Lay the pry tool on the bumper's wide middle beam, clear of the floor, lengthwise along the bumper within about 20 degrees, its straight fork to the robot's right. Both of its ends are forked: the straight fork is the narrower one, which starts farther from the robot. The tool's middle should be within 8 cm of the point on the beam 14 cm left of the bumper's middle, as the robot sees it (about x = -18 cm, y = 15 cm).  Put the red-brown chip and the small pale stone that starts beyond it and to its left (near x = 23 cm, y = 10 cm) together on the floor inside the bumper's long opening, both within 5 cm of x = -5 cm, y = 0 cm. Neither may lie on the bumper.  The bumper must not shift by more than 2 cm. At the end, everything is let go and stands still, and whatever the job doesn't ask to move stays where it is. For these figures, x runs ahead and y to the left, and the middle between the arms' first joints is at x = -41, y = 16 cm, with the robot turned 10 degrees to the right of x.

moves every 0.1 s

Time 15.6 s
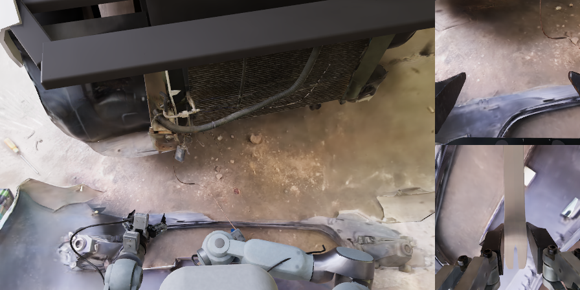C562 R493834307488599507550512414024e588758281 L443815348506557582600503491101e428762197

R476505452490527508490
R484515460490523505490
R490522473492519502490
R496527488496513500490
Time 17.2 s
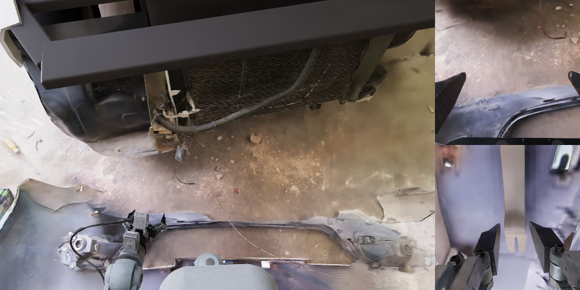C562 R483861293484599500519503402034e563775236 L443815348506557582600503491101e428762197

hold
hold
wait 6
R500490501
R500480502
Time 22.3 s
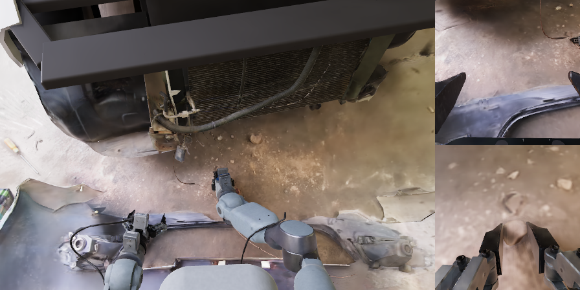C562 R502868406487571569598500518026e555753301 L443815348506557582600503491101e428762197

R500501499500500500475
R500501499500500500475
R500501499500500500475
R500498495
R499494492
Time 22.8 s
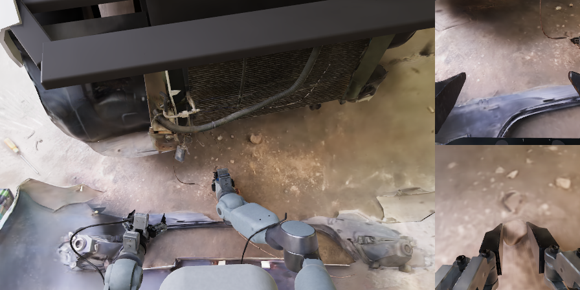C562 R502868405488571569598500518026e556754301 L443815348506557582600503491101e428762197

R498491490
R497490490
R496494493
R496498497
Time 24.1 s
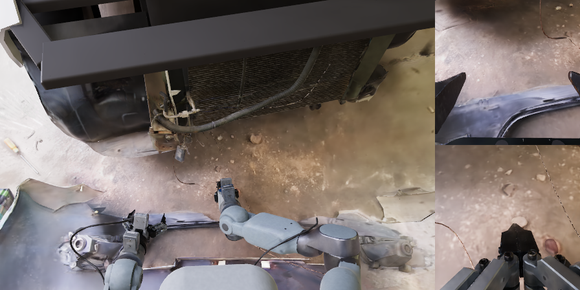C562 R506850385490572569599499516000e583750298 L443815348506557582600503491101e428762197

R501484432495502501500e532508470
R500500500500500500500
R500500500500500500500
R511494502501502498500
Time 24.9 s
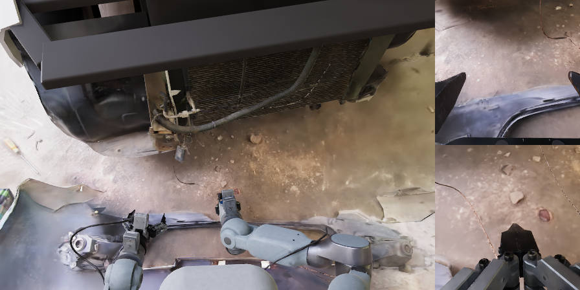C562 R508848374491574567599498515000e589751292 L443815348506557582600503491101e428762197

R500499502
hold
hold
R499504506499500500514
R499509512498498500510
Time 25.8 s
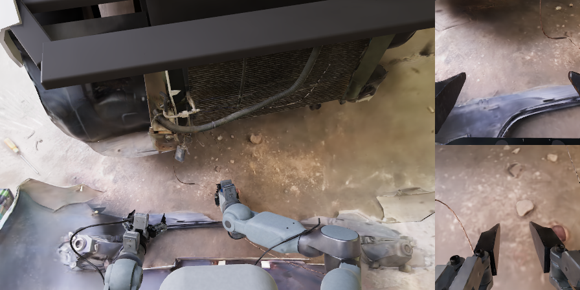C562 R505858386485578561597501522035e581750298 L443815348506557582600503491101e428762197

R506523526499500499508
R507518518
R505510509
R504504503
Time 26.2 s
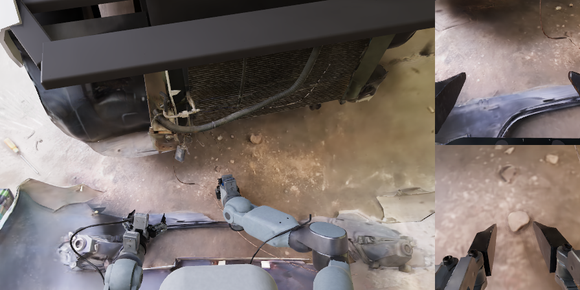C562 R507864392486578561598501522040e575751300 L443815348506557582600503491101e428762197

hold
hold
hold
R499503501
R500505504
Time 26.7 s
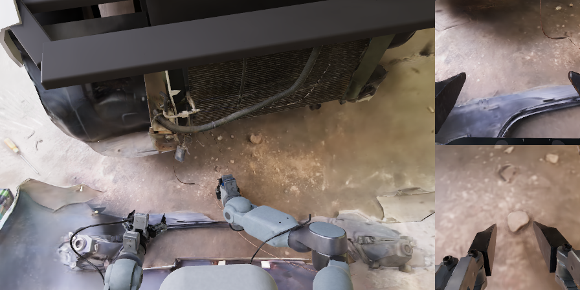C562 R506864393486578561598501522040e574751300 L443815348506557582600503491101e428762197

R500505504
R502505504
R501505505
R501504504
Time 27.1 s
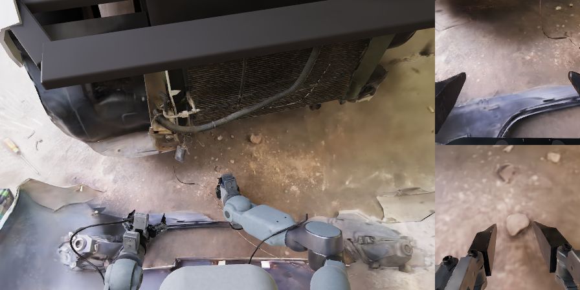C562 R507866394486578561598501522040e572752300 L443815348506557582600503491101e428762197

R501504504500500499500
R501505505
R501504504
R502504503
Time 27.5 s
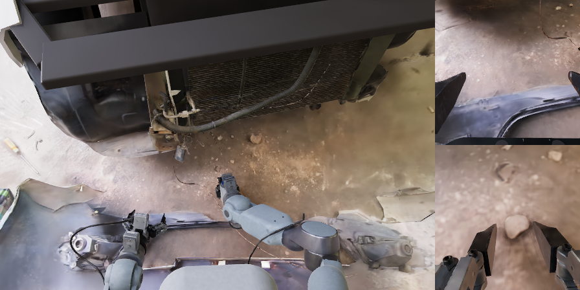C562 R507868395486578561598500522040e569752300 L443815348506557582600503491101e428762197

R501504503
R500504502
R500504501
R501504500
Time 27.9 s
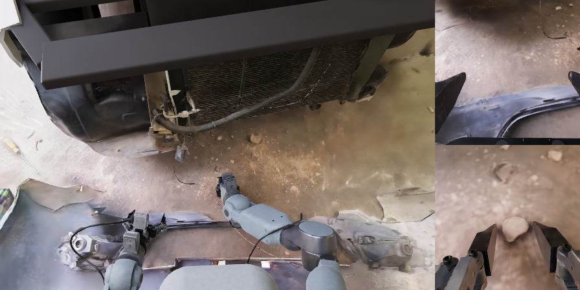C562 R507869396486578561598500522040e568753300 L443815348506557582600503491101e428762197

R500504499
R500504500
R500500500
R500500500
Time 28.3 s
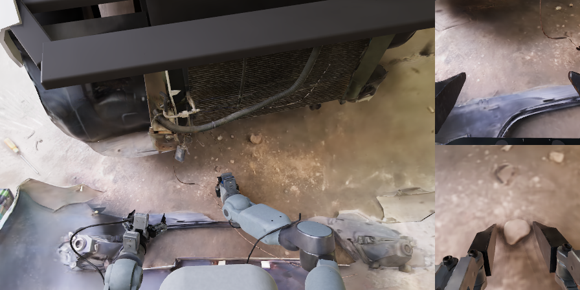C562 R506870397486578561598500522040e567753300 L443815348506557582600503491101e428762197

hold
hold
R500501499500500500460
R500501499500500500460
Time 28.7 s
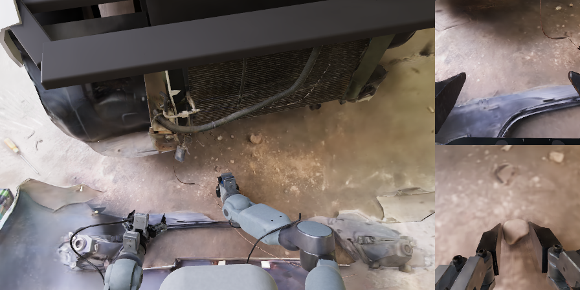C562 R506869397486578561598500522028e567753300 L443815348506557582600503491101e428762197

R500501500500500500470
R501500500500500500474
R501500500500500500474
R500500499500500500474
R500497496
R500493493
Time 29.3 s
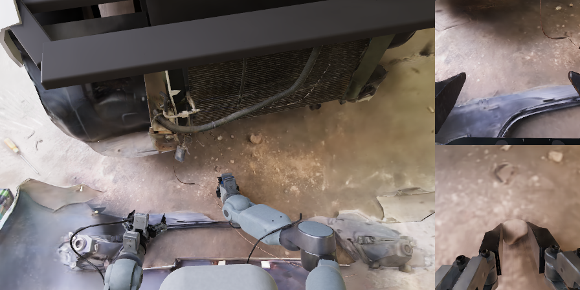C562 R507869396487578561598500522026e568753300 L443815348506557582600503491101e428762197

R498490492
R497489492
R497492495
R497496499
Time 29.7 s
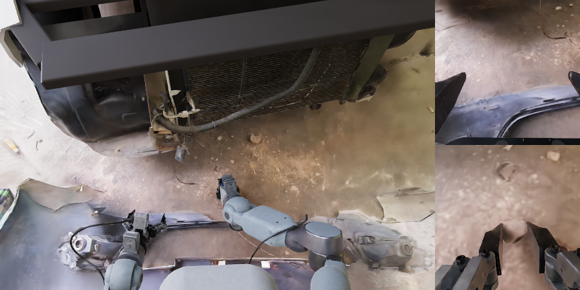C562 R507866393486578561598500522026e573752300 L443815348506557582600503491101e428762197

R498498501
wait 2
R501491495
R502482490
R500468479
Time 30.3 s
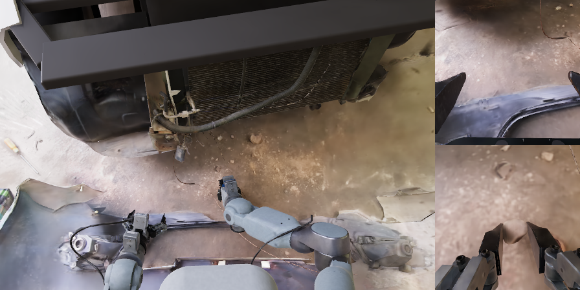C562 R509862390488578561598499521026e578751299 L443815348506557582600503491101e428762197

R497457472
R494460458500500502490
R493467447500502502490
R494482438500503502490e524511468
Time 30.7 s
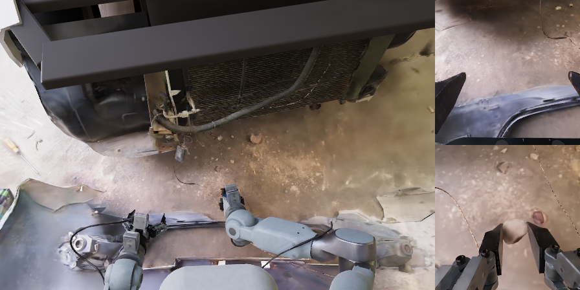C562 R511848374490578562598498518026e592748293 L443815348506557582600503491101e428762197

R495491435500504502490e518516464
R498498433499506502490
R499499435498507502490
R499512439496509501490
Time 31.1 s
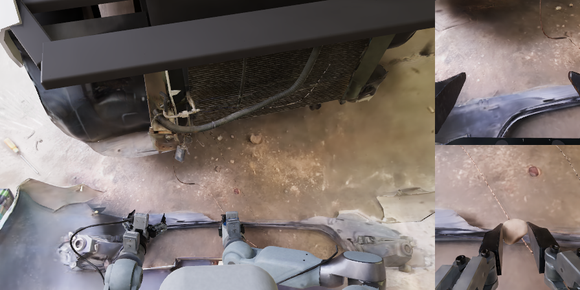C562 R512848348496579562600499508026e596754281 L443815348506557582600503491101e428762197

R500525443495510501490e491523467
R501539469497507501490e486521474
R507548494498504500490
R511539511
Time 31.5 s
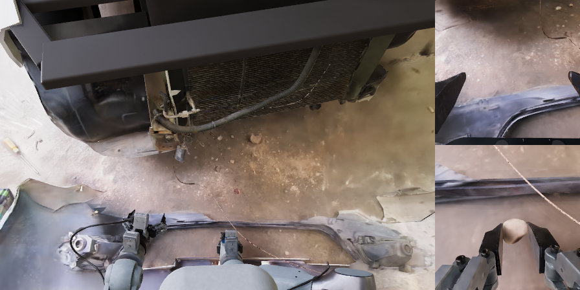C562 R512863338499581558600501501026e592761273 L443815348506557582600503491101e428762197

R510528510
R504518507
R502513506
R501506504500501500514
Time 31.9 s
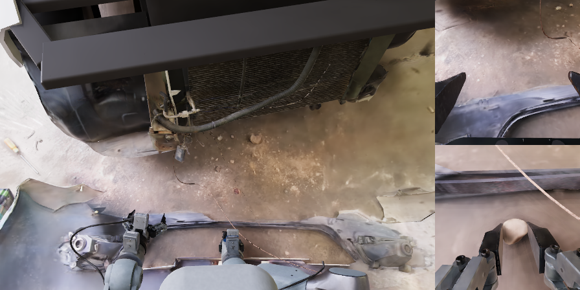C562 R514870340500581558600500500026e589763273 L443815348506557582600503491101e428762197

R501502502500501500511
R500500502500500500509
hold
Re500502495
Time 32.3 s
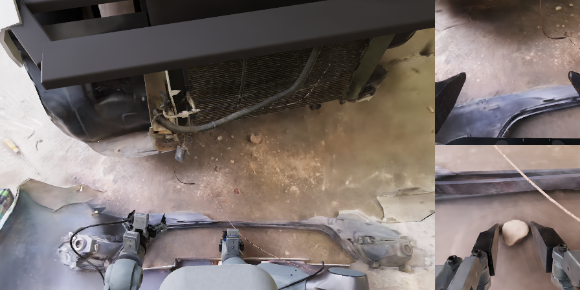C562 R514870341500581558600500500035e588763273 L443815348506557582600503491101e428762197

Re500502495
hold
hold
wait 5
R499490497
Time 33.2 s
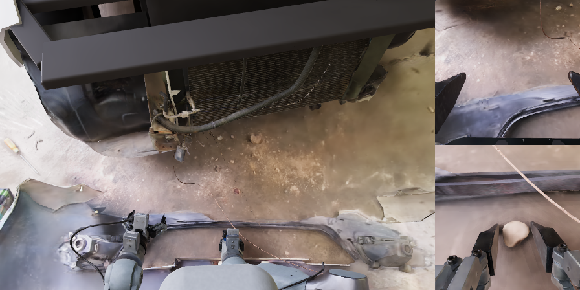C562 R514870341501581558600500500035e589763272 L443815348506557582600503491101e428762197

R498481494
R497463492501499501500
R497451490501498501500
R511447501503489502500
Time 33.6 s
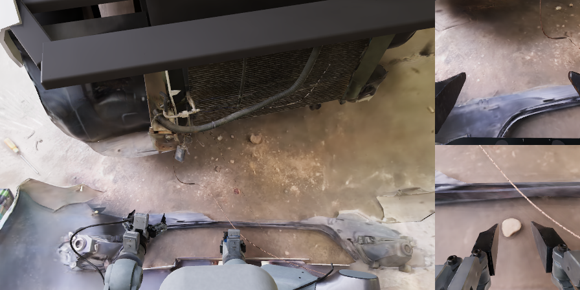C562 R514856337498581558600500504035e597758272 L443815348506557582600503491101e428762197

R524449514504480502500e559458497
R541461529505475500500e562448498
R536470536505473502500
R535486550506475500500
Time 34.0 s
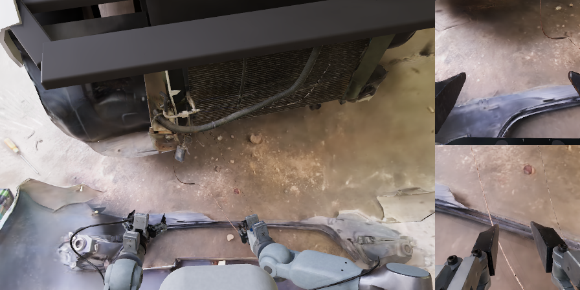C562 R526843349474577558592501539035e617740273 L443815348506557582600503491101e428762197

R530501557506476499500
R525513560505477499500
R527519563505480498500
R517526561505483498500e474512529
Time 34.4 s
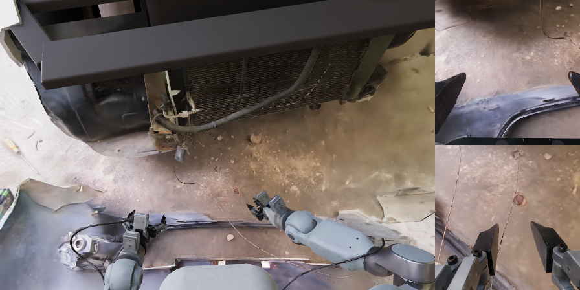C562 R532846368456573552575499566035e618734281 L443815348506557582600503491101e428762197

R507531557505485498500e462521531
R491537539502493498500
R482538526
R477531510
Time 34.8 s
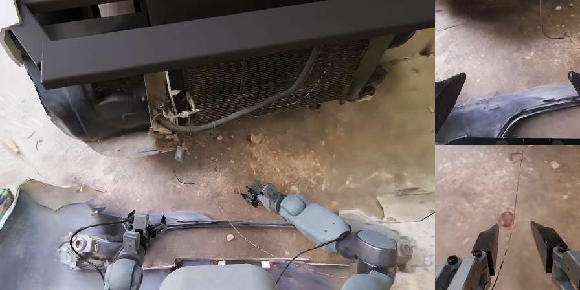C562 R524860385450572548566495575035e601744291 L443815348506557582600503491101e428762197

R483523504
R496512503
R500504501
hold
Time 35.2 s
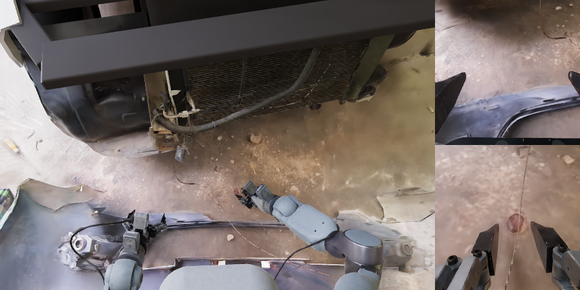C562 R522865385451572548566495575035e595747293 L443815348506557582600503491101e428762197

hold
hold
R501492501
R501484500
R500471500
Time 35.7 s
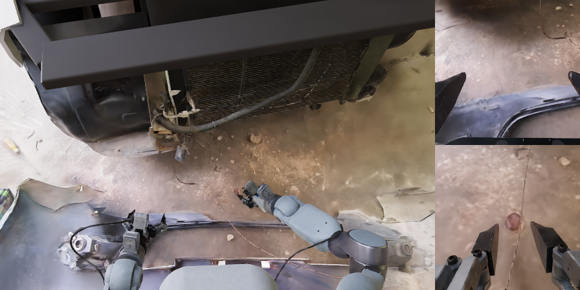C562 R523861385452573548566495575035e598745292 L443815348506557582600503491101e428762197

R498462501
R496457502
R496457501
R496465500
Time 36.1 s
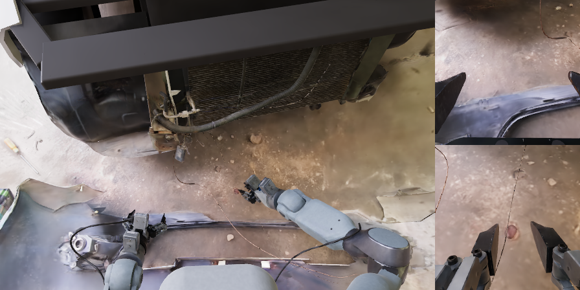C562 R524847385451573548566495575035e607738291 L443815348506557582600503491101e428762197

R496473500
R496485500e506498495
R498493501e502502496
R499498500
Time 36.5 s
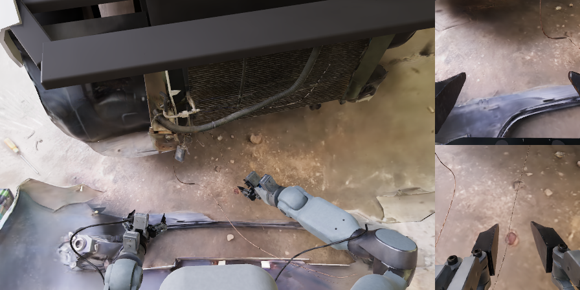C562 R523842385451572549566495575035e609737290 L443815348506557582600503491101e428762197

hold
hold
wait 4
R508501506
R515501511500499500500
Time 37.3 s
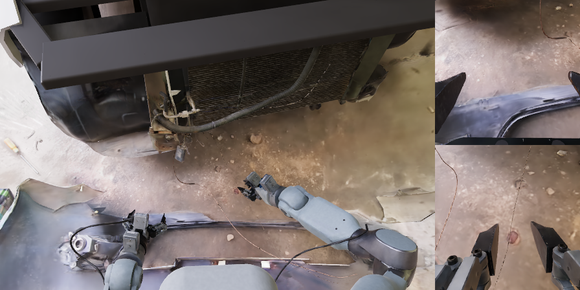C562 R524842385450572548566496575035e609737290 L443815348506557582600503491101e428762197

R525503519
R529504523501499500500
R522519517
R512532509
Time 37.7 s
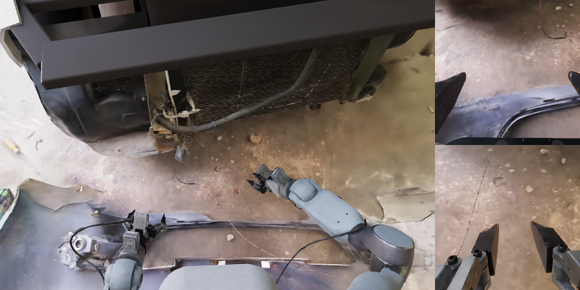C562 R532844393449571548565495576035e608736292 L443815348506557582600503491101e428762197

R501541498
R498543495
R489535490
R482529485
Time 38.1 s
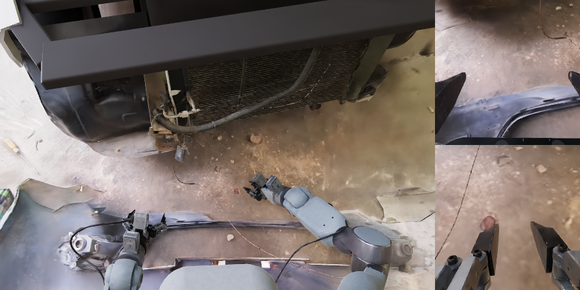C562 R529860390450572548565495576035e598744293 L443815348506557582600503491101e428762197

R478520484e488516492
R479514486e491513492
R489506494
R496501499
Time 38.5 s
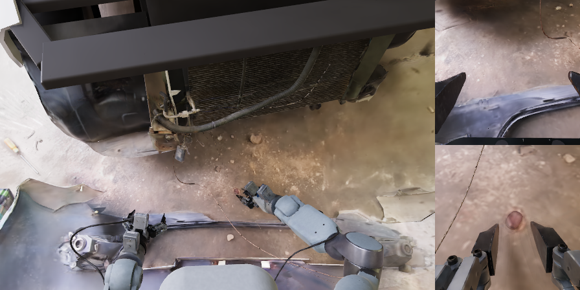C562 R522865385450572547565495576035e594749291 L443815348506557582600503491101e428762197

hold
hold
hold
R498501502
R497504503
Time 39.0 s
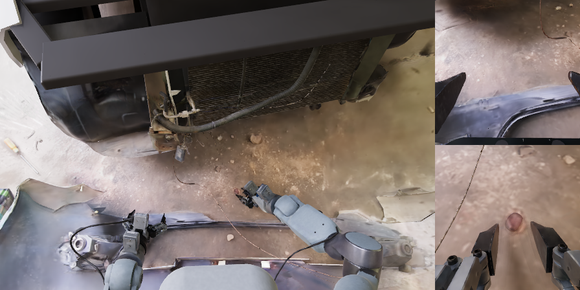C562 R522865386450572548565495576035e594749291 L443815348506557582600503491101e428762197

R497505503
R499505504
R498505504
R498505504
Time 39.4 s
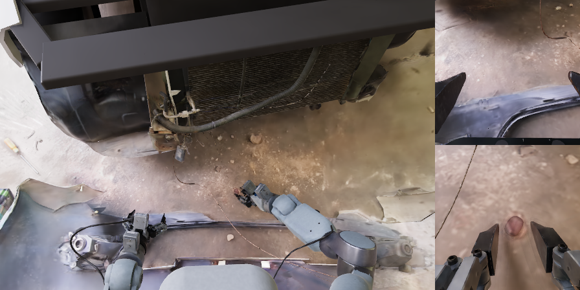C562 R520867387450572548565495576035e590750293 L443815348506557582600503491101e428762197

R498505503
R498505504
R498504503
R500504501
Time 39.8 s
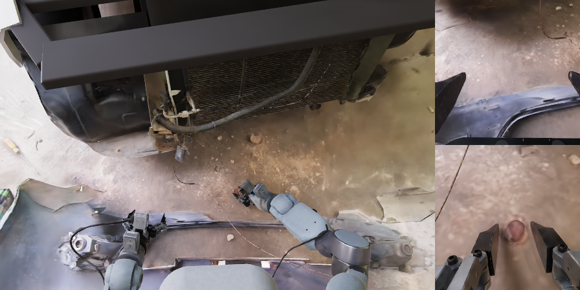C562 R519869388450572548565495576035e587751293 L443815348506557582600503491101e428762197

R501504500
R501505500
R500505499
R501505499
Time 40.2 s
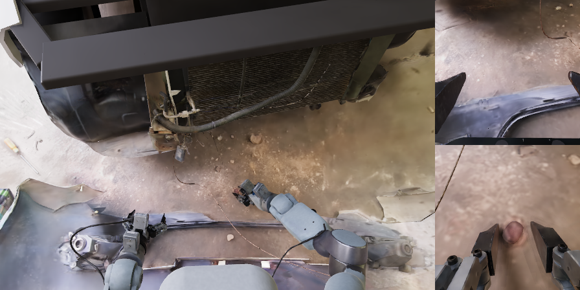C562 R519869389449571548565495576035e586752294 L443815348506557582600503491101e428762197

R500500500
R500500500
hold
hold
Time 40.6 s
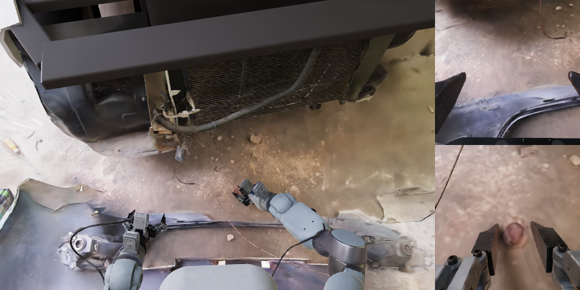C562 R519869389449572548565495576035e585752294 L443815348506557582600503491101e428762197

R501501499500500500464
R501501499500500500464
R500501499500500500475
R500501500501500500483
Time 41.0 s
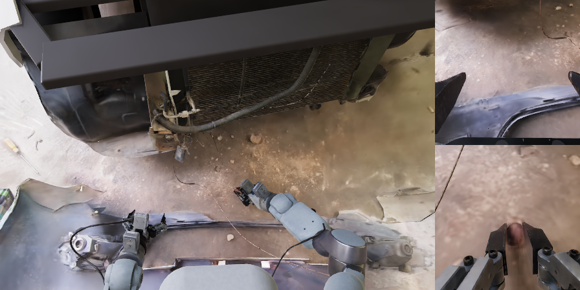C562 R519869389449572548565495576017e585752294 L443815348506557582600503491101e428762197

R501500500501500500483
R501501499500500500483
R502496497
R504492495
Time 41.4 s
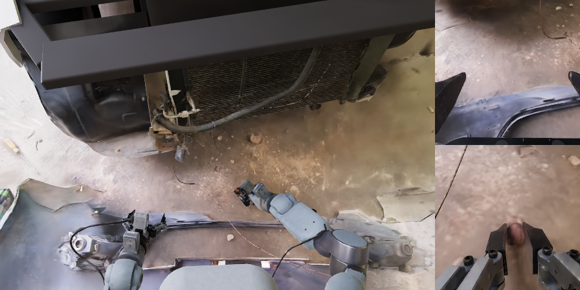C562 R520869389450572548565494576017e587751293 L443815348506557582600503491101e428762197

R505489494
R503488494
R500492497
R499497499
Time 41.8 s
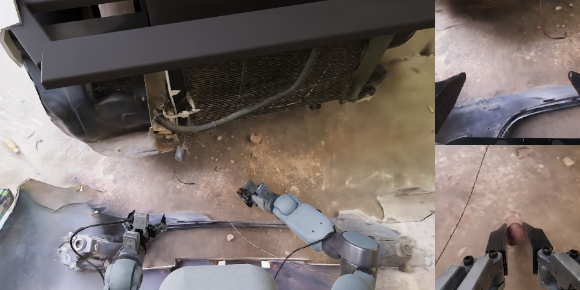C562 R522866387450572548565494576017e592749292 L443815348506557582600503491101e428762197

hold
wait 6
R507494499
R515489497
R526477493
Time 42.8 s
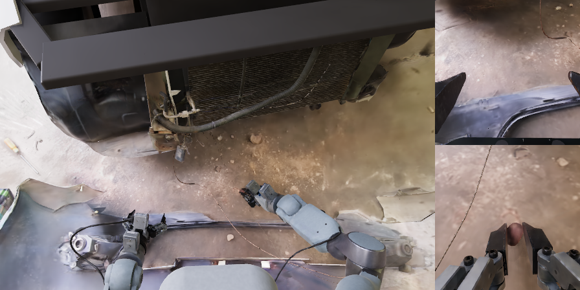C562 R526863386450572548565494576017e598747290 L443815348506557582600503491101e428762197

R531468488
R526456481
R518450475
R502453463498507501490
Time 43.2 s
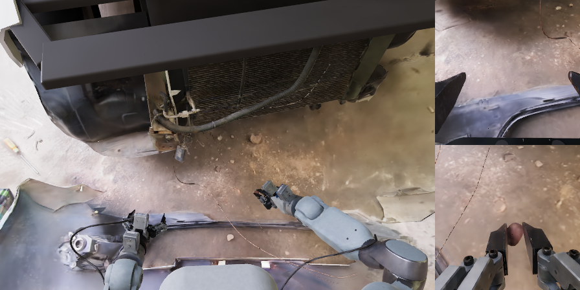C562 R539847379453573550568494573017e615737281 L443815348506557582600503491101e428762197

R493462454496514501490
R474477441493518501490e516502462
R468489440492522500490e502518466
R463497439492524501490
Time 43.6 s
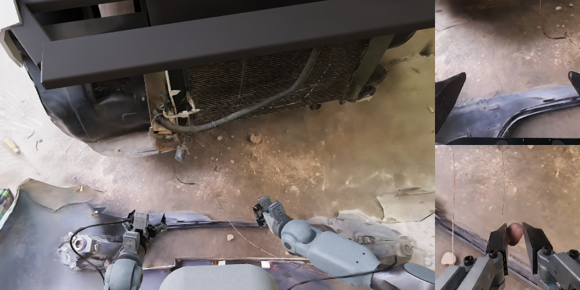C562 R535840358471578556587498549017e621738268 L443815348506557582600503491101e428762197

R464502441492524501490
R465513444493524501490
R467520449494523500490
R471533454494522500490
